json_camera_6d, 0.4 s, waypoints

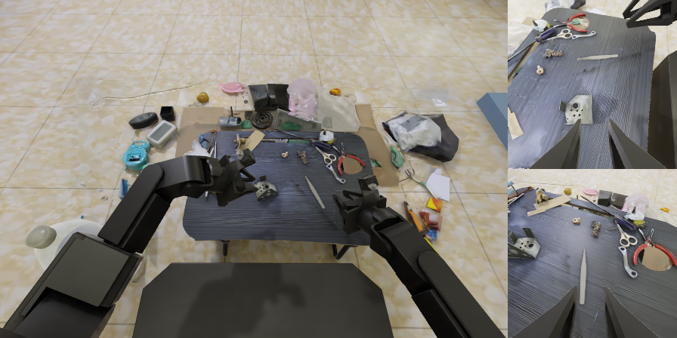R 223 69 578, -30 -41 86, 93 -31 18, 27. L -4 39 563, 74 16 65, 25 84 -49, 27. Base. Camera 633, 0 -50 -86
{"right": {"position": [0.223, 0.069, 0.578], "rotation": [-0.197, -0.856, -0.478, 0.933, -0.314, 0.177], "gripper": 0.027}, "left": {"position": [-0.004, 0.039, 0.563], "rotation": [0.621, -0.526, -0.581, 0.253, 0.836, -0.486], "gripper": 0.027}, "base": [0.000, 0.000, 0.000]}

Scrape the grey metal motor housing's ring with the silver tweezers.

{"right": {"position": [0.225, 0.069, 0.577], "rotation": [-0.197, -0.856, -0.478, 0.933, -0.314, 0.177], "gripper": 0.028}, "left": {"position": [-0.008, 0.038, 0.563], "rotation": [0.620, -0.529, -0.580, 0.258, 0.835, -0.486], "gripper": 0.028}, "base": [0.000, 0.000, 0.000]}
